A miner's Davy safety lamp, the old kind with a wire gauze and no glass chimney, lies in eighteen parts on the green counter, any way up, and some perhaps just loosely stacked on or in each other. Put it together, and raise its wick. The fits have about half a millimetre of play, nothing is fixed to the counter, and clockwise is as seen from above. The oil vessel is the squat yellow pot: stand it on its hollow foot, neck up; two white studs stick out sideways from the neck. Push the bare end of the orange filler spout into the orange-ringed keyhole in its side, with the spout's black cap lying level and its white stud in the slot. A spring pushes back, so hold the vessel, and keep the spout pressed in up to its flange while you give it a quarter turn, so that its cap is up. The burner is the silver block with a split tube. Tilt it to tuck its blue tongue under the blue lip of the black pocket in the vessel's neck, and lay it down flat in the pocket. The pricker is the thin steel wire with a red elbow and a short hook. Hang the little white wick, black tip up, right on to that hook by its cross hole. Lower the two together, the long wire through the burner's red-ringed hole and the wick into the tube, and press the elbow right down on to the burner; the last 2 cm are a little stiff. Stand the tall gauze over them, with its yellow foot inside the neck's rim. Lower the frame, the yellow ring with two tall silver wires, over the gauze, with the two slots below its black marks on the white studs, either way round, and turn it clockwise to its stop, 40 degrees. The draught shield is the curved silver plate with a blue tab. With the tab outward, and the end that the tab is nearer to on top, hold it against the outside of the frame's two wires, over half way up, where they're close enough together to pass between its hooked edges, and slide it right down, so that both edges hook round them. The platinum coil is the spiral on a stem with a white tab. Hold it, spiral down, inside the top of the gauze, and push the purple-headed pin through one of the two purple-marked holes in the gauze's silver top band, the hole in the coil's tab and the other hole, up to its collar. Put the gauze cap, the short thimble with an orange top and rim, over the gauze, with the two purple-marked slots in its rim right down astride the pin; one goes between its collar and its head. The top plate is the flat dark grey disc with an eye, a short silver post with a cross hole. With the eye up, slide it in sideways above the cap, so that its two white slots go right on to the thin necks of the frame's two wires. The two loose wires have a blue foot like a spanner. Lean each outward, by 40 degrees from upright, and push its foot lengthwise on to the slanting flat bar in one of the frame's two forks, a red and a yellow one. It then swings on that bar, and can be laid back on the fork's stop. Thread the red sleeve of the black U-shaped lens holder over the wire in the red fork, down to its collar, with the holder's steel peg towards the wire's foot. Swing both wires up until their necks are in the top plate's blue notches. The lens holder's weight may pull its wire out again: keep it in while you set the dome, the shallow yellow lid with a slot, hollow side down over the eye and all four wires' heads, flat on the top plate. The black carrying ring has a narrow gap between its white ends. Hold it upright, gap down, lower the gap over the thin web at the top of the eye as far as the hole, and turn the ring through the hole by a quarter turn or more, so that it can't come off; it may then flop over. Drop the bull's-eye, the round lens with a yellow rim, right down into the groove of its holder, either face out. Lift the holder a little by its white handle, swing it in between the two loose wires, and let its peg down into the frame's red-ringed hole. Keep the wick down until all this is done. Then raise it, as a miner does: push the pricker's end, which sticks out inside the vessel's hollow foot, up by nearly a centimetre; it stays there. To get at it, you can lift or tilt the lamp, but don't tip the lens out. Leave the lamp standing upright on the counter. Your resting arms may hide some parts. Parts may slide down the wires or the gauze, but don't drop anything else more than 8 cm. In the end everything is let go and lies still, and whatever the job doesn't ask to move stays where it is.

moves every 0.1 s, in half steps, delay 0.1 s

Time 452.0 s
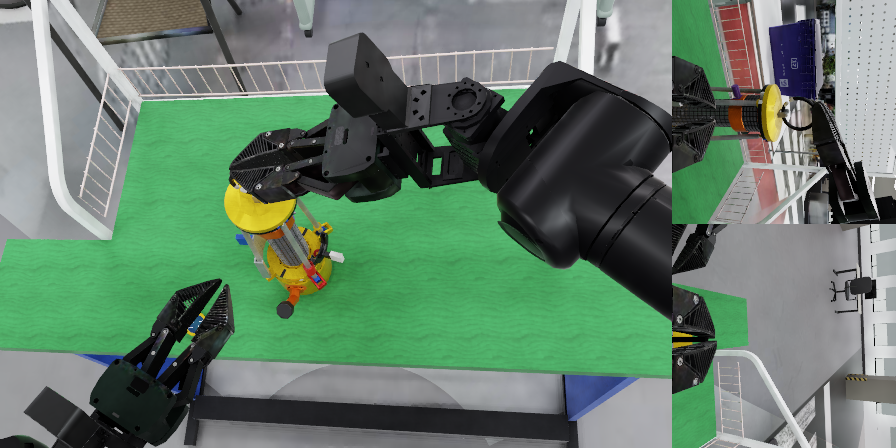C565 R451644326406533511513502599005e563611249 L444667305551514585586500449011e331641222

R504502500503496518496
R506504500502498524496
R506502501502502526496
R506502500502502530496
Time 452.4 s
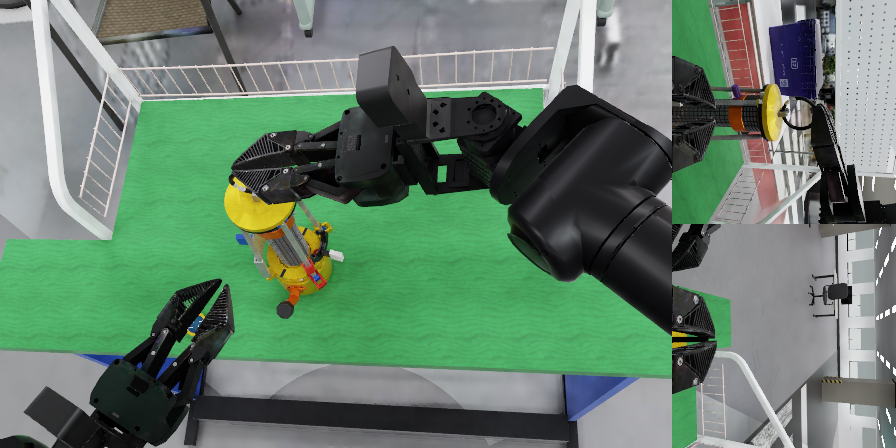C565 R452643326402515512512501599005e562617248 L444667305551514585586500449011e331641222

R506502500503500532496
R508504499503500534496
R508504501503502534496
R508504501503502532496
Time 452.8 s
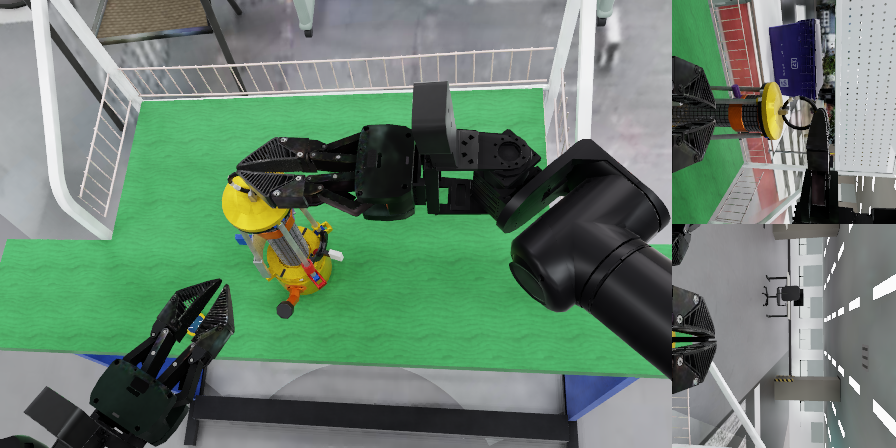C565 R453643326401494512512501599005e559626247 L444667305551514585586500449011e331641222

R508502499503502532496
R508502501503502534496
R506502501503502534496
R506502501503502534496
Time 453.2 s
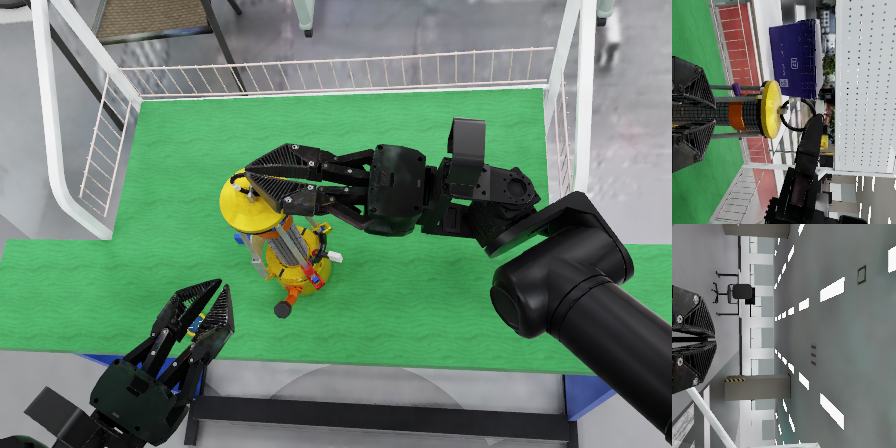C565 R455643325405470512512501599005e551637246 L444667305551514585586500449011e331641222

R508504501505502532496e439562495
R506504501504502530496
R508504503502502530496
R506506503502502526496
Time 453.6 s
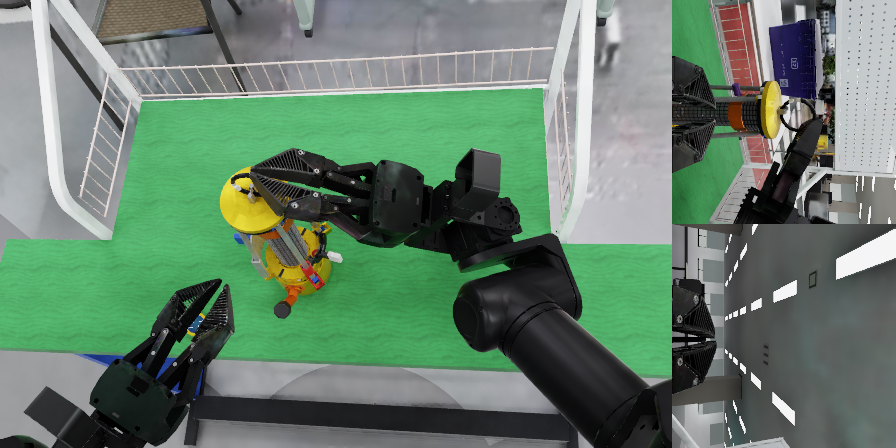C565 R456643325415449511512500599005e540647246 L444667305551514585586500449011e331641222

R504506504502502524496
R504506502502502522496
R504508502500502518496
R504508502499500514496
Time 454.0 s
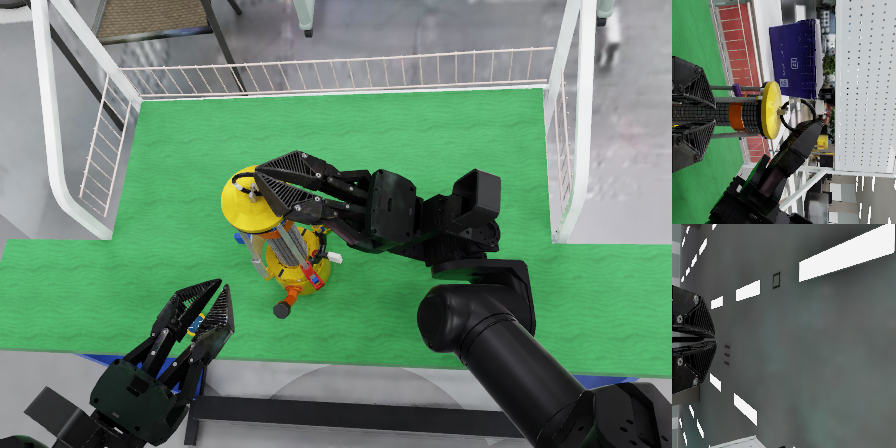C565 R457642325425434510513500599005e529653247 L444667305551514585586500449011e331641222

R502510500499500510496
R498510500
R498508500
R500508498
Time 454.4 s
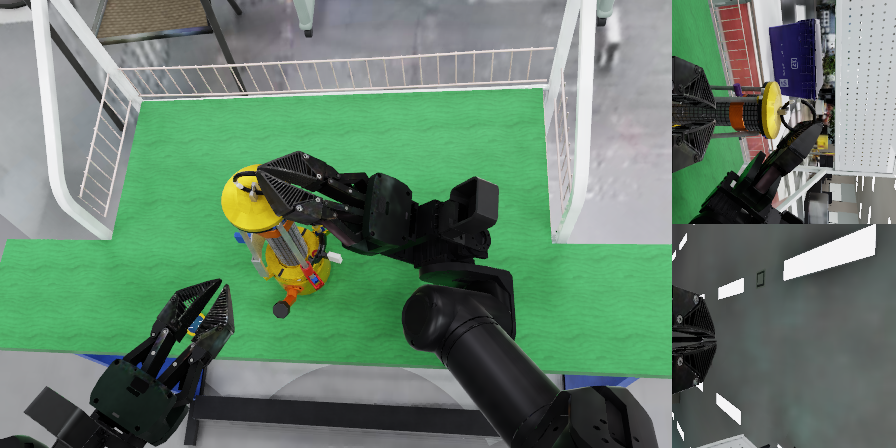C565 R458642325428432510513501599005e526654247 L444667305551514585586500449011e331641222

R498508498
R498508500
R498508500
R498508500
R498508500
R500504500500500498514
R500498500500500500506
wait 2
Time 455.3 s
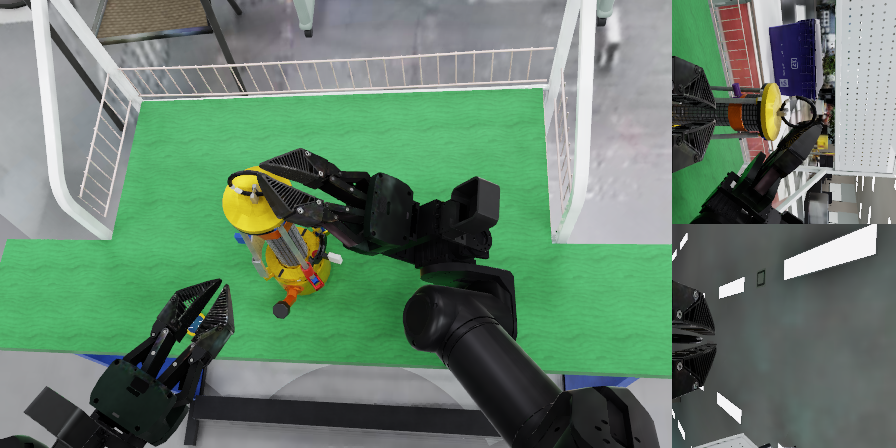C565 R458642326428432510513501599011e527654247 L444667305551514585586500449011e331641222

R498502500499500490500
R498502500496500478500
R500502496495498468500
R495502492495498466500
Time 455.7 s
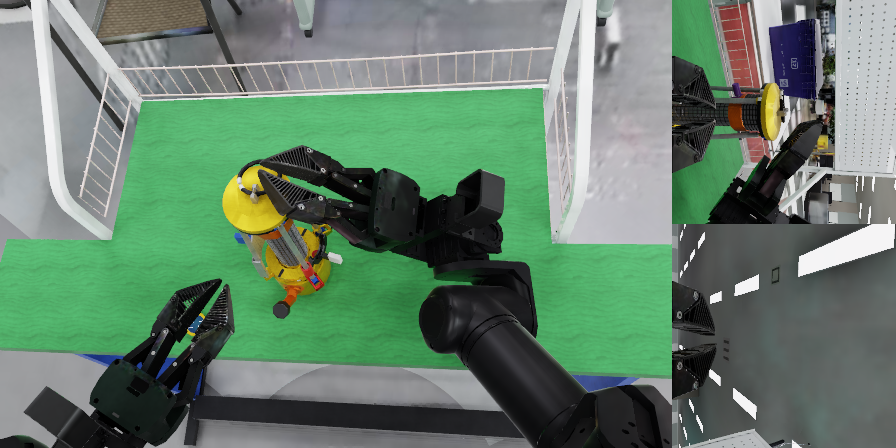C565 R458643326417445513515501599010e537649246 L444667305551514585586500449011e331641222

R496502494495498464500
R493502493495496464500
R496500494495498462500
R495502492495498462500
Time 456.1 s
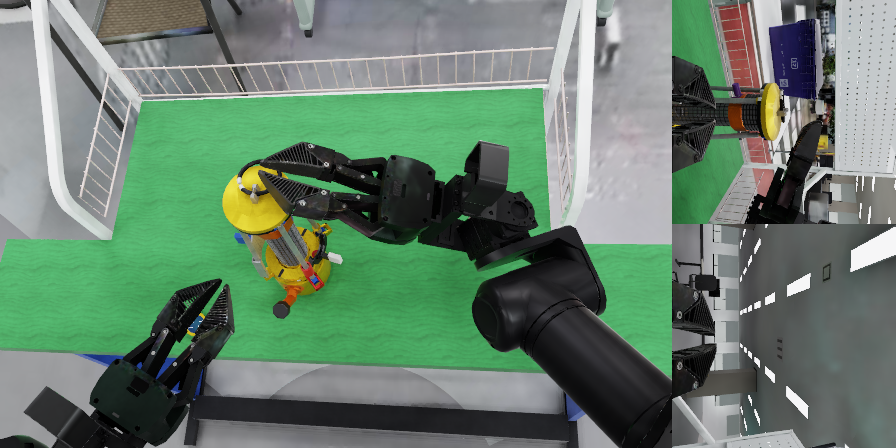C565 R458644326407467515515502599010e550640245 L444667305551514585586500449011e331641222

R497500492495498464500
R496502494495498464500
R496502494495498462500
R498502494495498462500
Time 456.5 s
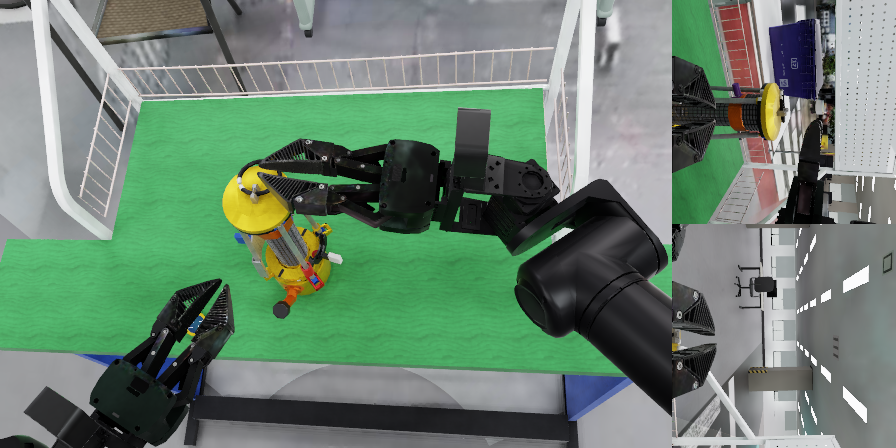C565 R458645326401498516516502599010e561626243 L444667305551514585586500449011e331641222

R498500494495498462500e526454494
R498502494495498462500e520460498
R498494498497500464500
R500494500497500464500
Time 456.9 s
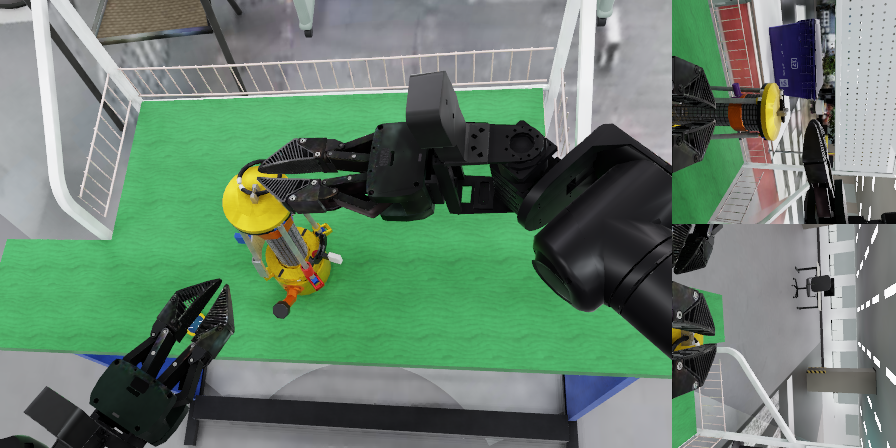C565 R458646326404525515516502599010e565616244 L444667305551514585586500449011e331641222

R500498498497498464500
R500500498497498464500
R500502498495500462500
R498502496495500462500
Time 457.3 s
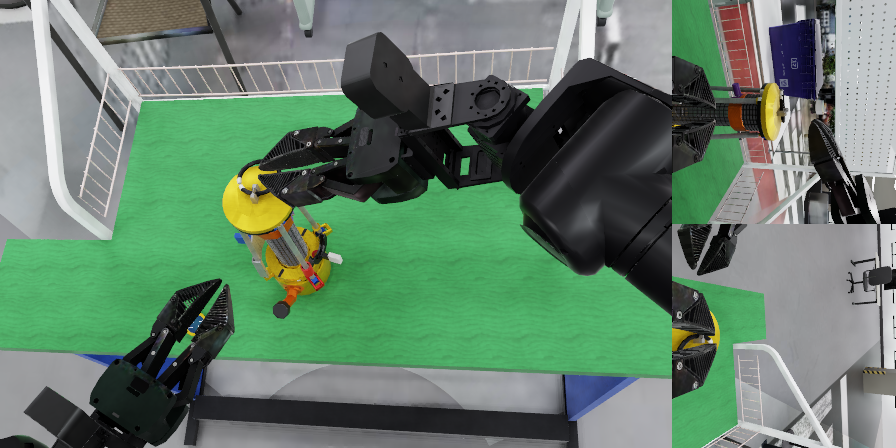C565 R459646326415550514517501599010e564607249 L444667305551514585586500449011e331641222

R498500496495498462500
R500502498495498462500
R502500500497500462500
R502502498495500462500
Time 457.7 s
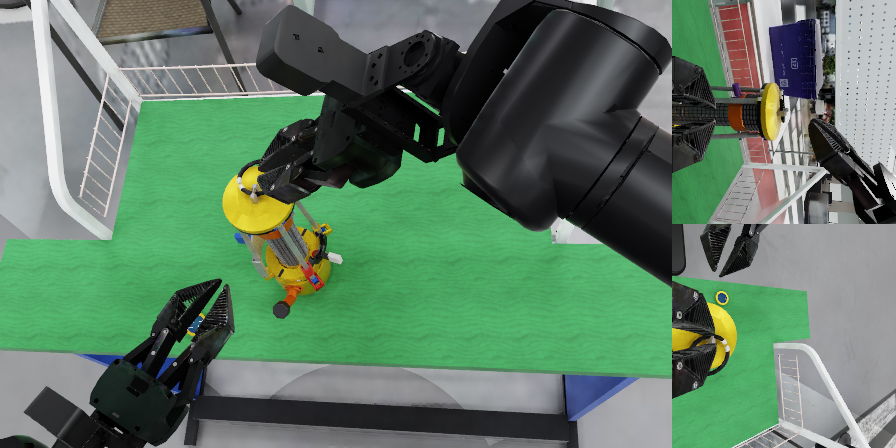C565 R459646326429570512517500599010e559600257 L444667305551514585586500449011e331641222

R502502498495500462500
R502502500495500462500
R502500502496500478500e464480531
R502500502500500494500e489502509
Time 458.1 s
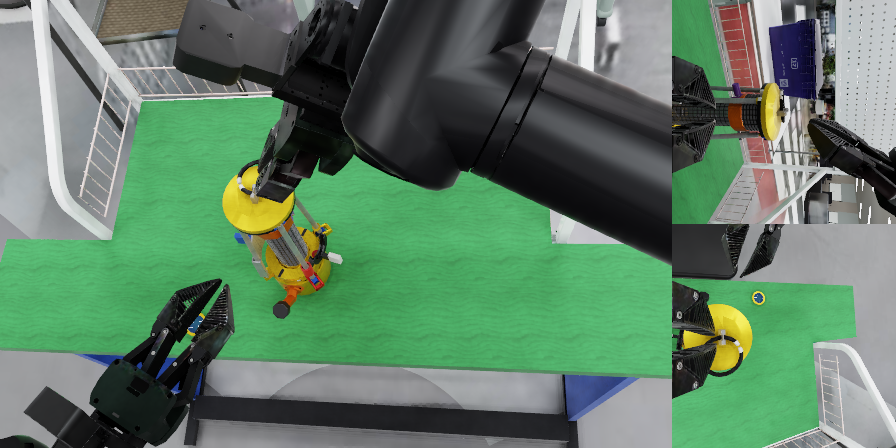C565 R459646325447584510516499599010e552592265 L444667305551514585586500449011e331641222

R504506500
R502504498
hold
hold
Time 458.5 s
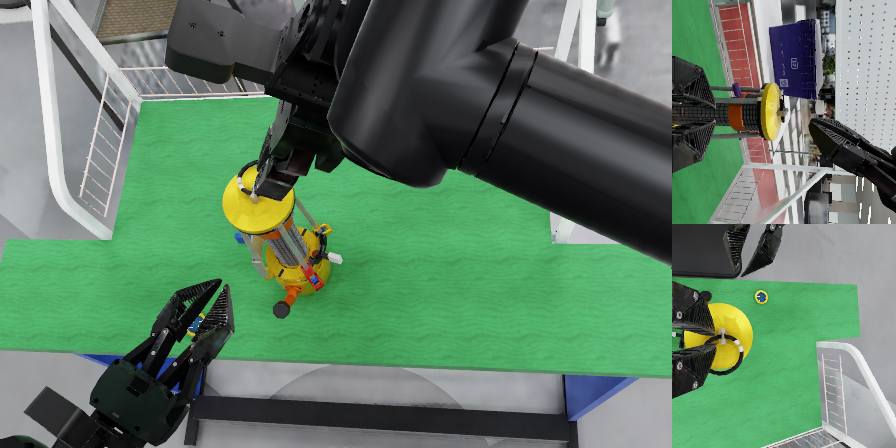C565 R459646325447584510517499599010e550592266 L444667305551514585586500449011e331641222

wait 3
R500502500496510496540
R498502500494518495540
R492498503493526493540
R496498504489532491526
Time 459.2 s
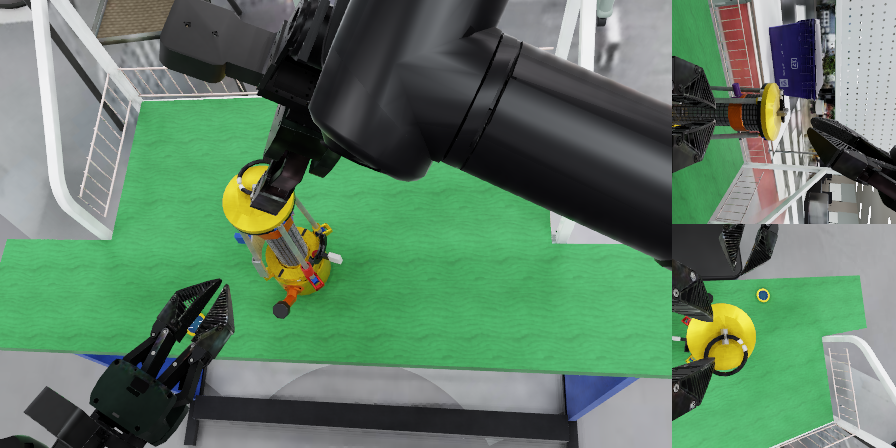C565 R459648325453587513530502596047e546593269 L444667305551514585586500449011e331641222

R495496506485530491515
R499496512483532491507e452482528
R497498514481532494500e456460522
R508500525483532489500
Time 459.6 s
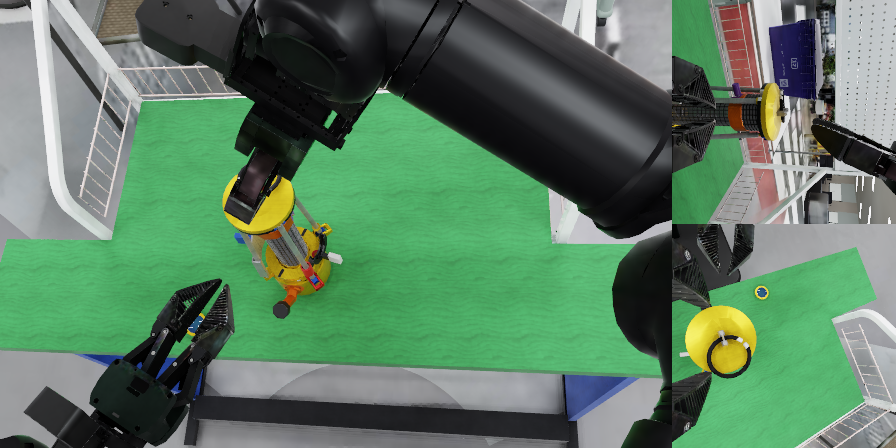C565 R458647326462592511552512584062e535590276 L444667305551514585586500449011e331641222

R504508526483532487500
R500510524483534487500
R500512524487532489500e460440505
R502514522491528491500e472444500
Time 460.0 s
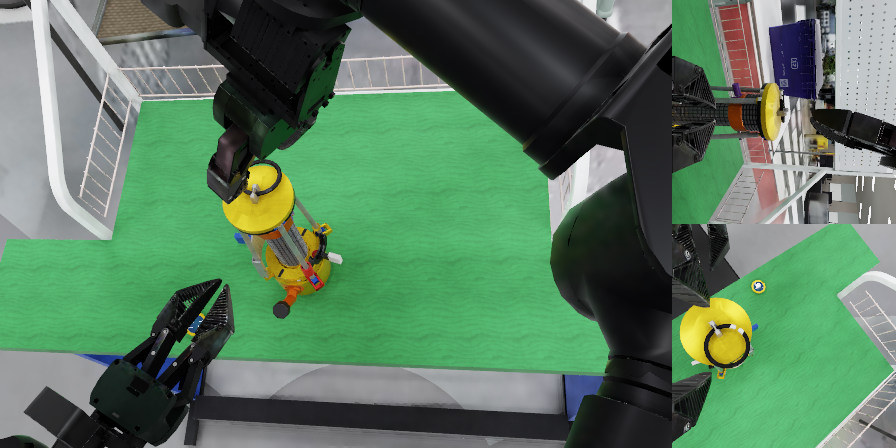C565 R456649329469595507568517571062e527583278 L444667305551514585586500449011e331641222

R507512517493524491500
R505514512497522492500
R499512510499522492500
R498514504500520494500
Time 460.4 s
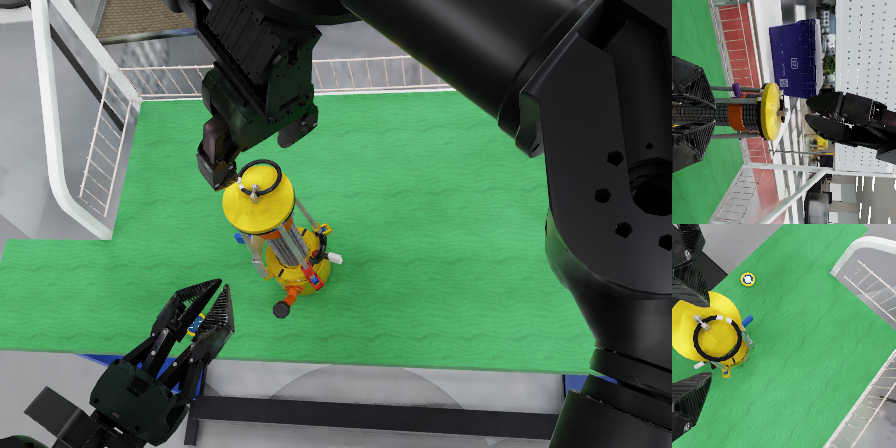C565 R456651331475597508580516558062e524577278 L444667305551514585586500449011e331641222

R498512504500516494500
R502506500500508496500e498486496
hold
hold
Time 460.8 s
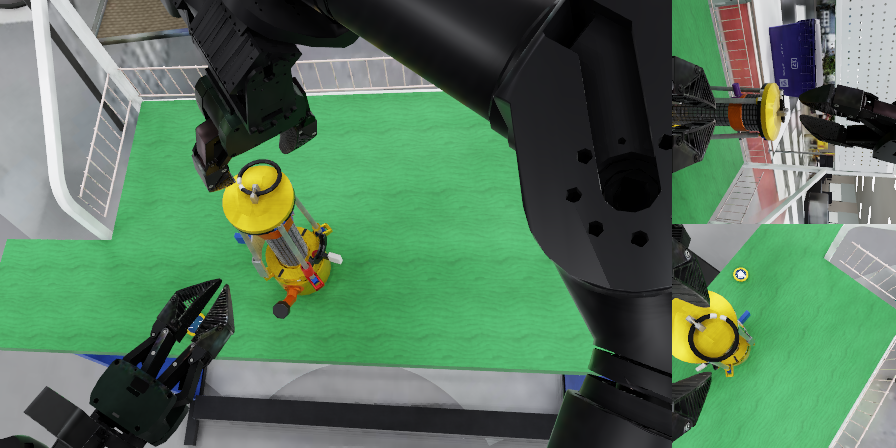C565 R456653331478597510584514552062e523575278 L444667305551514585586500449011e331641222

hold
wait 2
R496508500
R494514499498498500500
R496516496
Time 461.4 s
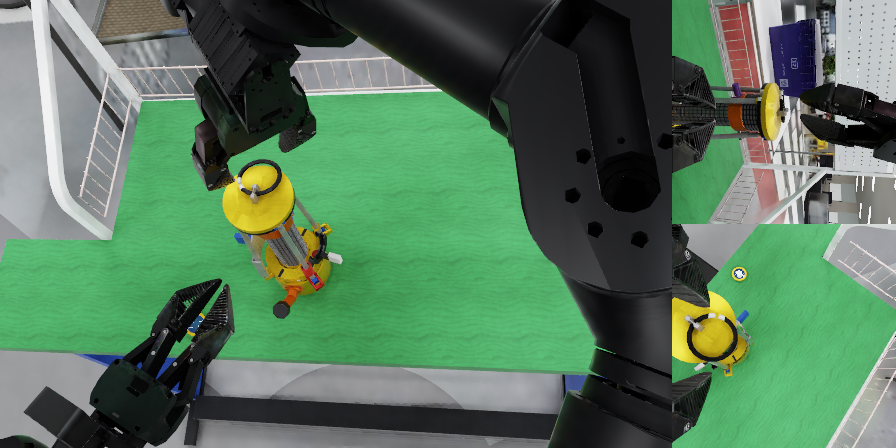C565 R455654331478597509584514553062e523575278 L444667305551514585586500449011e331641222

R496514500500498500500
R496514502
R496508498
R496508498
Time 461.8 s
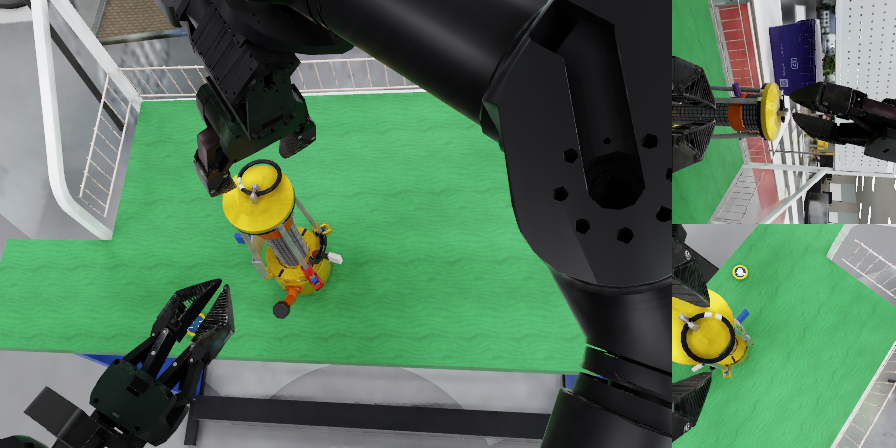C565 R455656331478597509584514553062e523577278 L444667305551514585586500449011e331641222

R496512500
R498510500
hold
hold
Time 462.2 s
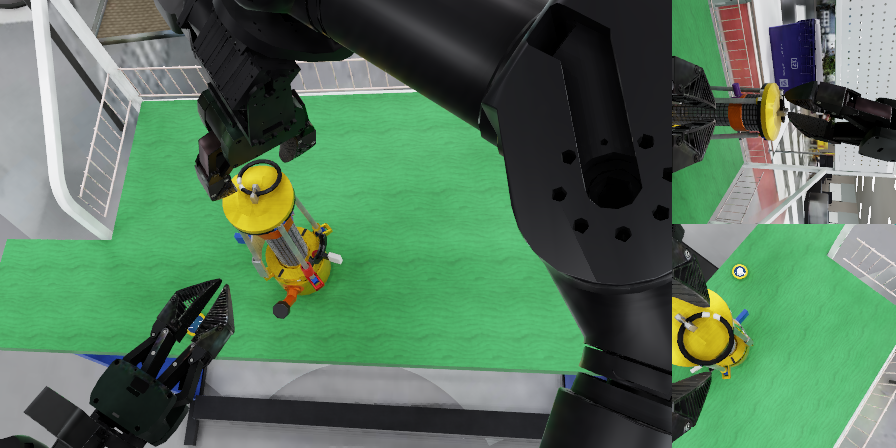C565 R454658331478597509584514553062e522578279 L444667305551514585586500449011e331641222

hold
R498500500498500500460
R498500500498500500460
R500500500500500500460
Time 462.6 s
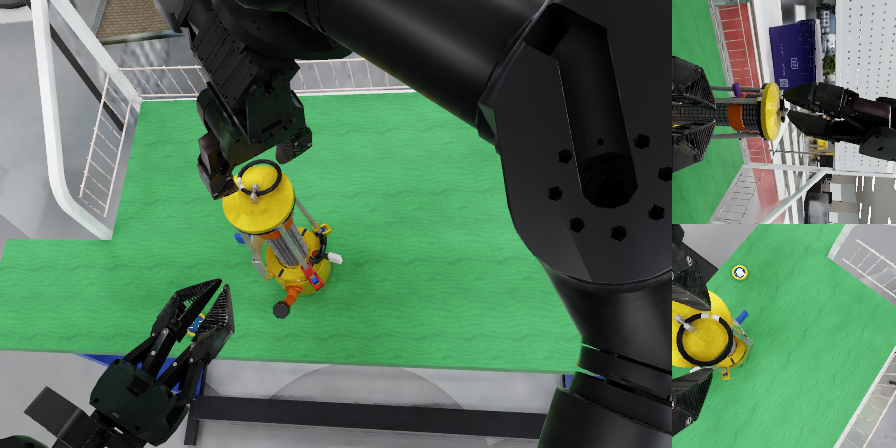C565 R454658331478597509583514553050e522578279 L444667305551514585586500449011e331641222

R502500500500500500460
R502500500500500500460
R500500500500500500460
hold
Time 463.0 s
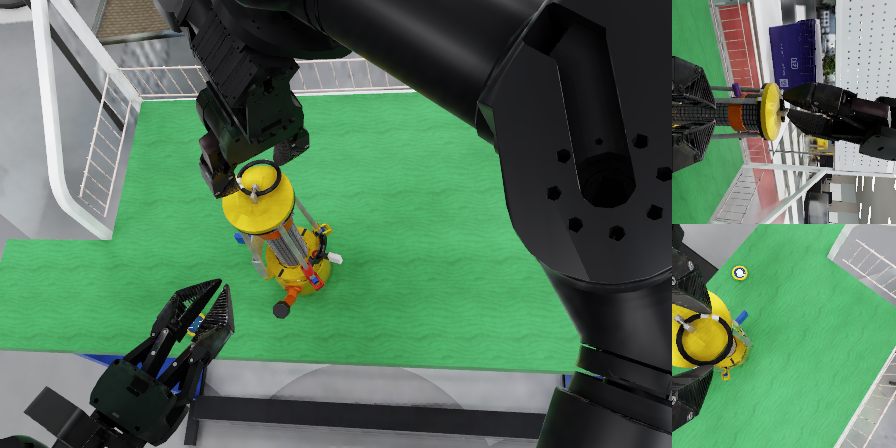C565 R454658331478597509583514553050e523578278 L444667305551514585586500449011e331641222

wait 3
R500498502510500499490
R500496504520500498490
R502498500514498499490
hold
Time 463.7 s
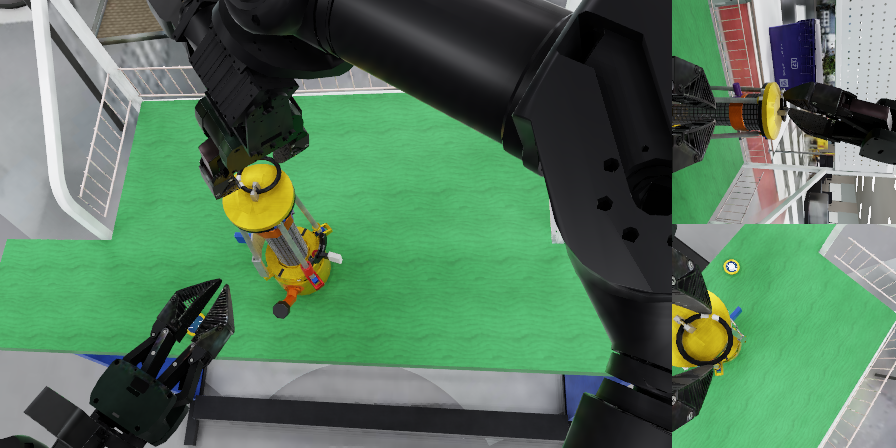C565 R454657331478596517583510554050e526577277 L444667305551514585586500449011e331641222

R502500502500504498490
R502500502500508498490
R502500502500512498490
R502500502500514498490
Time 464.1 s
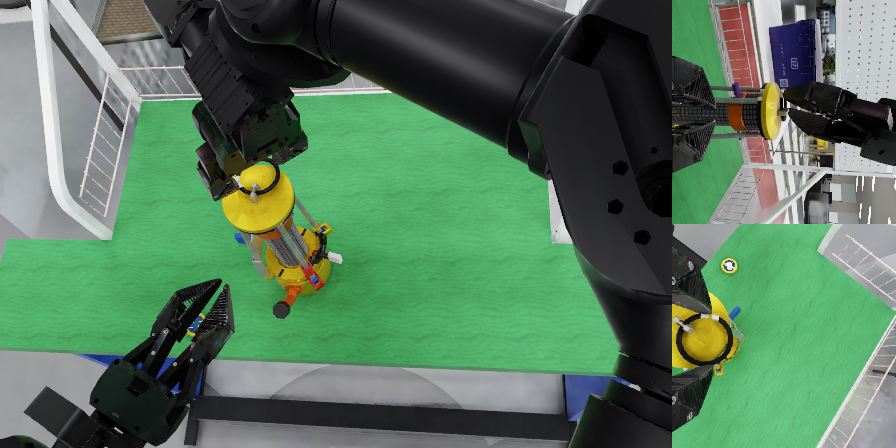C565 R454657331480596518587509549050e527577277 L444667305551514585586500449011e331641222

R504502504502516496490
R504502502502518496490
R504502500500520496490
R504502502500522496490
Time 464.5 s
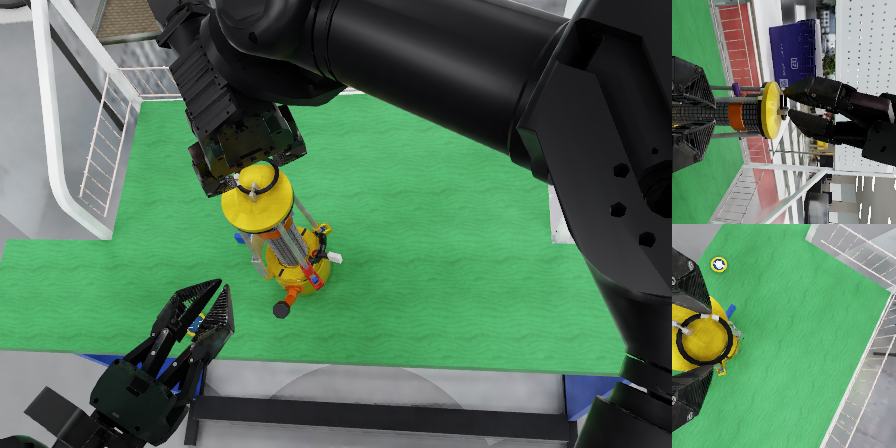C565 R454657332484597520592508538050e528577277 L444667305551514585586500449011e331641222

R504502502500526496490e506512501
R504502500500528496490e506518501
R500502498498526498490
R500502498498526496490
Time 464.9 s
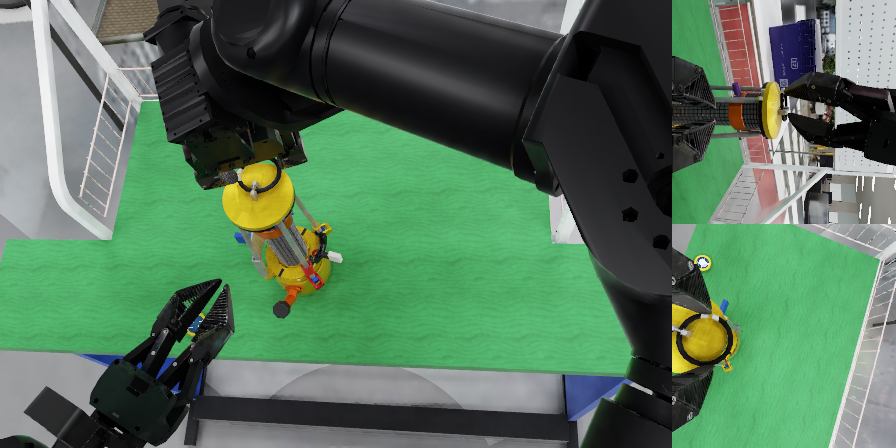C565 R454657332490597522598506519050e529578277 L444667305551514585586500449011e331641222

R502500500500524496490
R500502500500520496490e500522504
R502502500500510498490e502522504
hold
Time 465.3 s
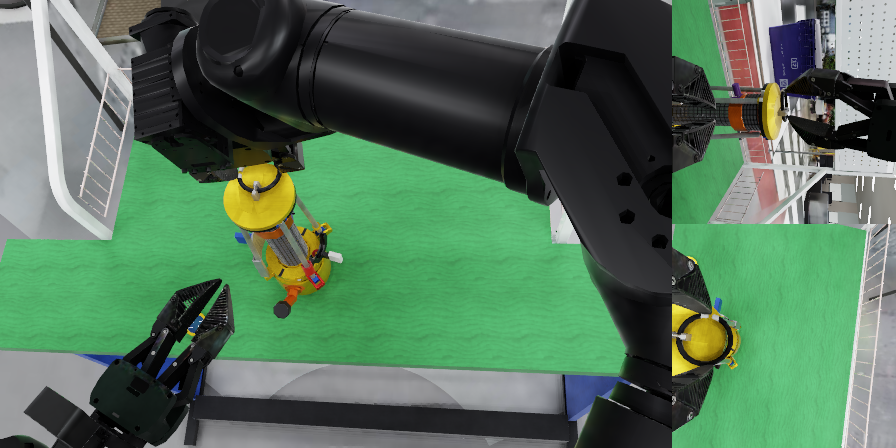C565 R454657332495597523600503506050e529580277 L444667305551514585586500449011e331641222

hold
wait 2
R500500500500506498490
R500500500500512498490
R500500498500518496490
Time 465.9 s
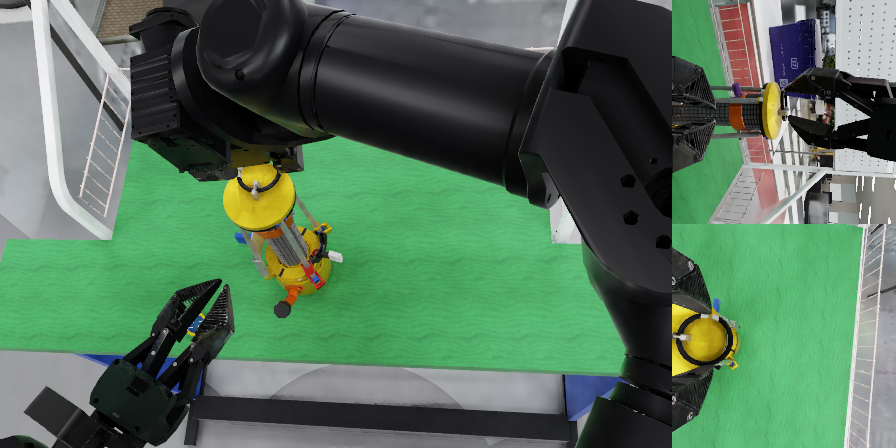C565 R454657332497597523600503501050e528581278 L444667305551514585586500449011e331641222

R502502500500522496490
R500502498498524496490e491518507
R500502498498526496490e489522507
R496500498500526496490
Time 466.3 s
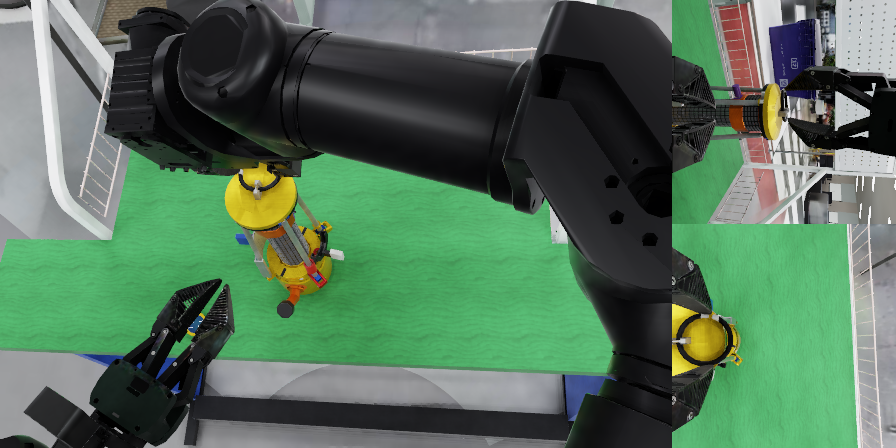C565 R455657333504597522599500483050e527582278 L444667305551514585586500449011e331641222

R498500498500526496490
R498502496498528496490
R500502498498528496490
R500500498500524496490e481516508
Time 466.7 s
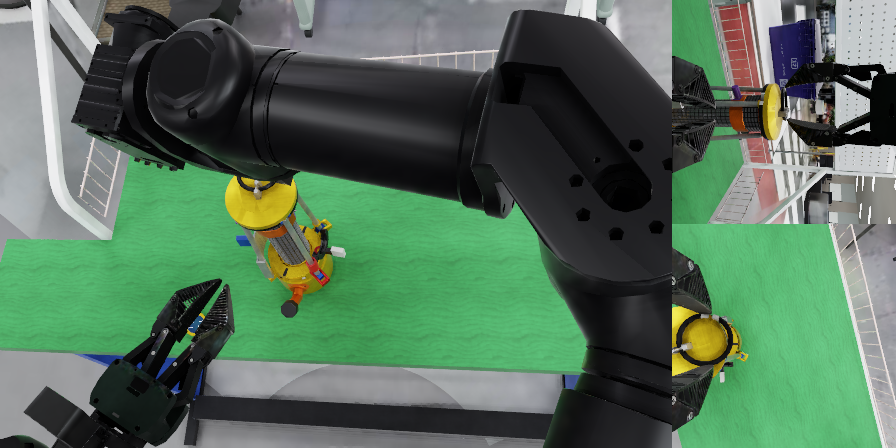C565 R455657333512597520592497461050e523584280 L444667305551514585586500449011e331641222

R502502500500524496490e483518507
R496502498498518498490
R498500498498514498490
R500500498500508498490
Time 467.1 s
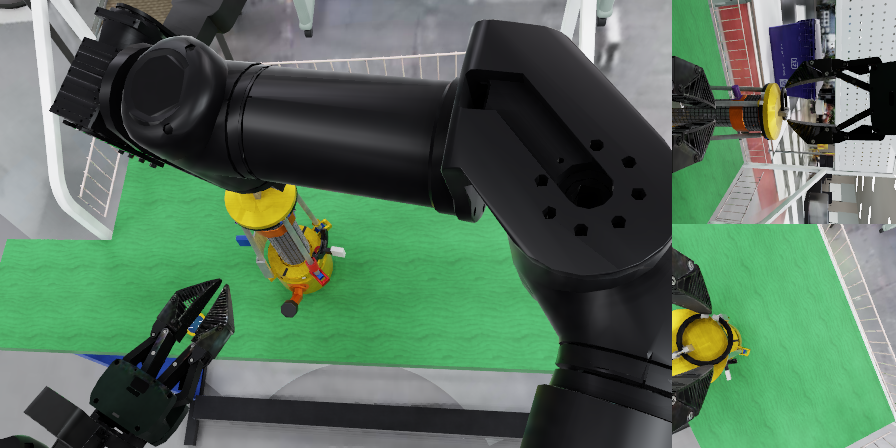C565 R455657333515597518587495450050e520586281 L444667305551514585586500449011e331641222

hold
hold
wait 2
R500502496
R499502492
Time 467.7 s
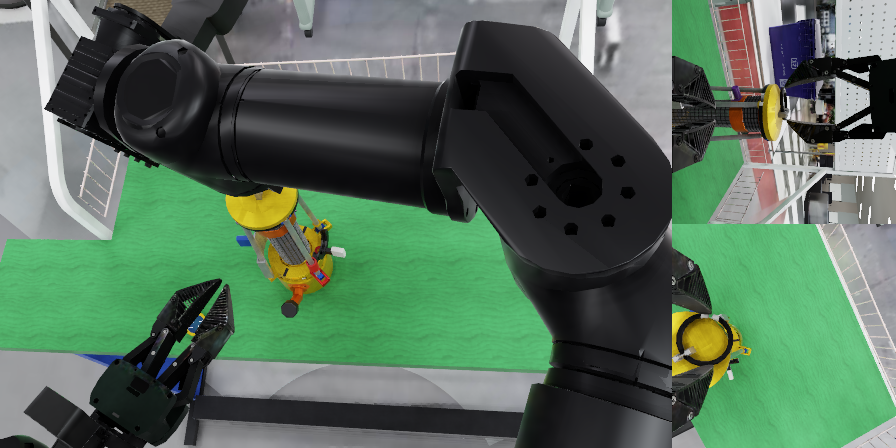C565 R454657332516597518586495449050e520586281 L444667305551514585586500449011e331641222

R500500494
hold
hold
hold
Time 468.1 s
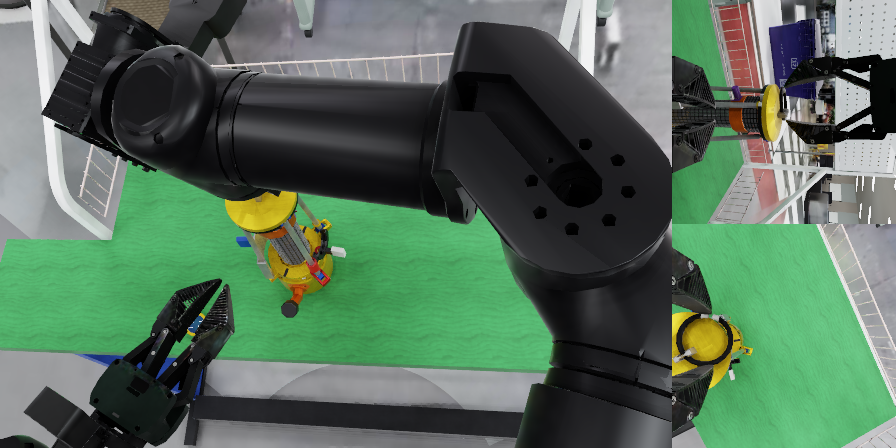C565 R454657332516597518586495450050e520586281 L444667305551514585586500449011e331641222

R502502498498500500514
R502502498498500500510
R500500500500500500508
hold
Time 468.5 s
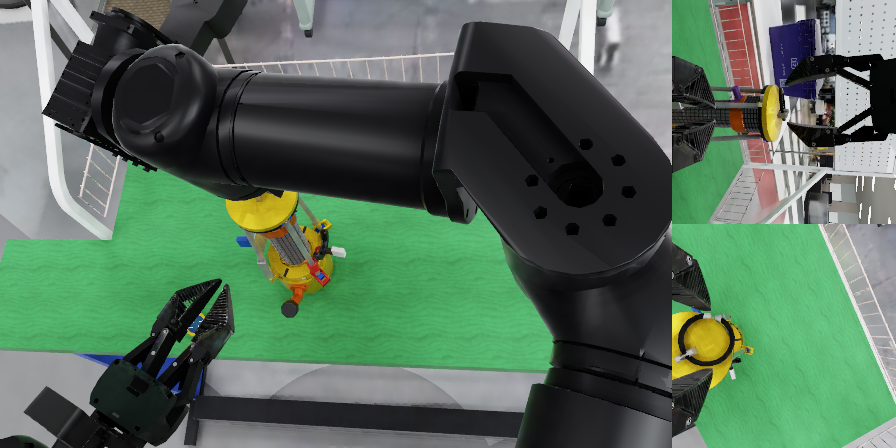C565 R454657331516597518586495450058e520586281 L444667305551514585586500449011e331641222

hold
hold
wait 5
R498478496 L484524497491504507538
R493458493 L467546495483508513538
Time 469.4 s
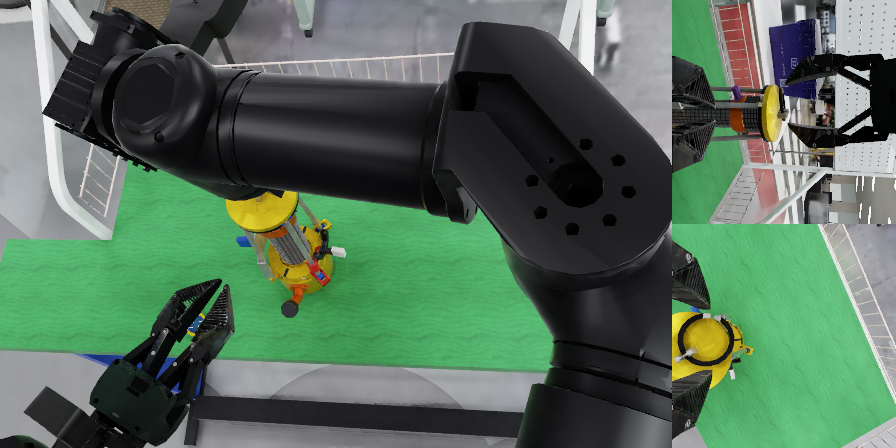C565 R454655331516597517586495450058e520584280 L442671305552520583585500447028e329637223

R495456492502498502500 L457552496481508518529
R501470492502494502500 L457554494479508516512
R503478492502494502500 L457550494481508514500
R507482491506488505500 L457552496483508515500
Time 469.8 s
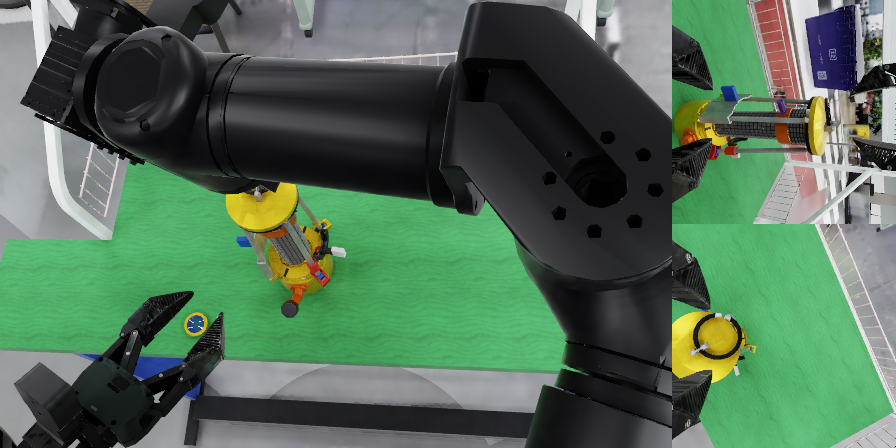C565 R454650330515597519587496452058e523581279 L434681303553535577582500443048e324627226

R513490487509482507500 L456556500483508515500
R517494487509480507500 L454558502483510515500
R507496489506486505500 L468536505491506511500
R509496491506486505500 L468536505489504511500
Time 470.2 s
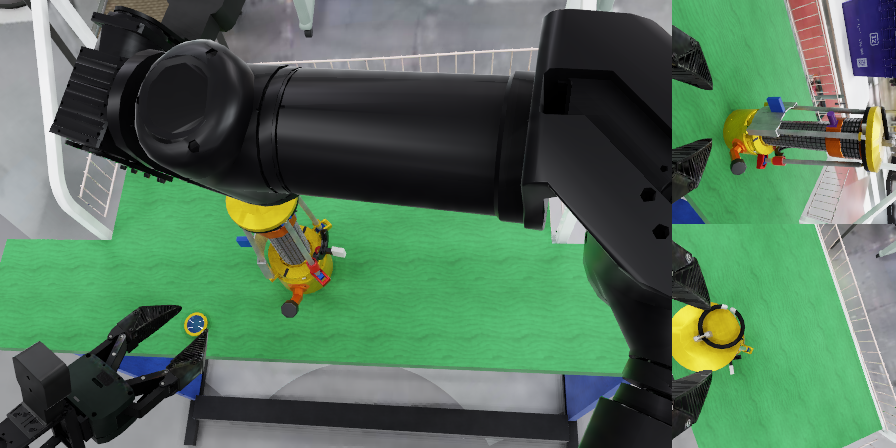C565 R457649328508596526592503462058e531580276 L426691303554549569578502438048e320619229

R513498489509480507500 L462550501483508511500
R519498486511478507500 L452556508483510515500
R509498489506486505500 L469534509491506511500
R511500489504486506500 L468532505491506511500
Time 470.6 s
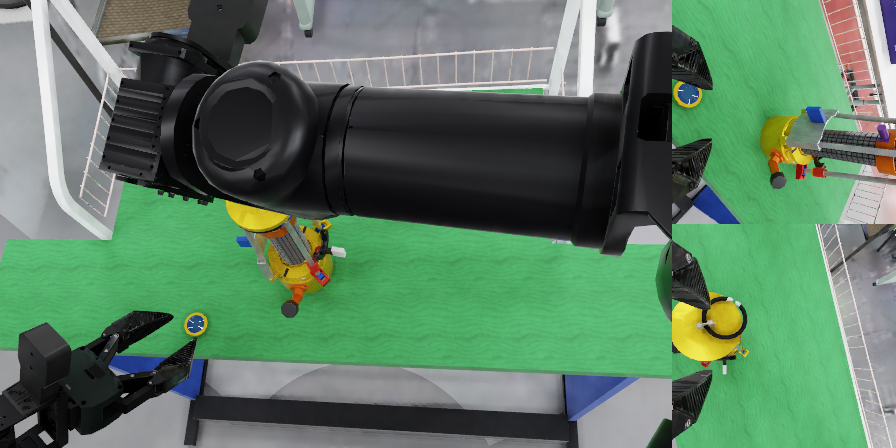C565 R460648326499595533596510475058e541581271 L419702302553562558574500433048e320615231

R517502489509478507500 L462548497481508514500
R521502486509480507500 L456548502483508515500
R523508482511476507500 L476520506493504509500
R527514484513468509500 L490504505
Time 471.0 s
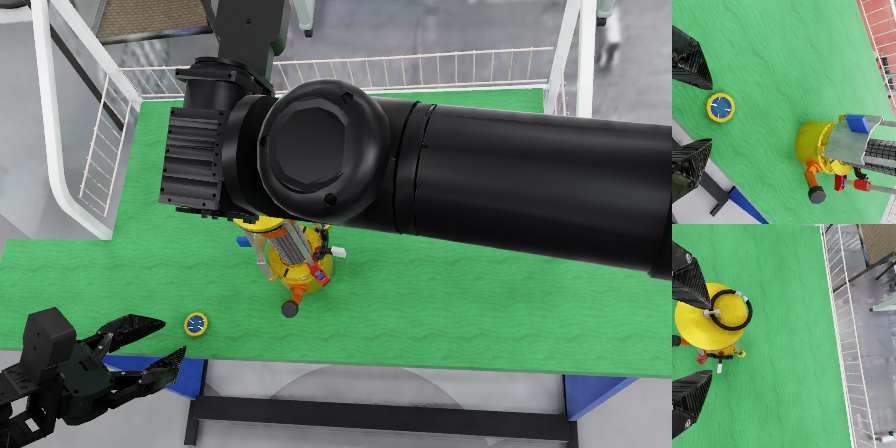C565 R464648324489592539598516491058e550582265 L413709301550571550571499430048e319614232

R533520481513468509500 L498498504
R533520483513468509500 L498498504
R533524483513468507500 L498498504
R533530485513468507500
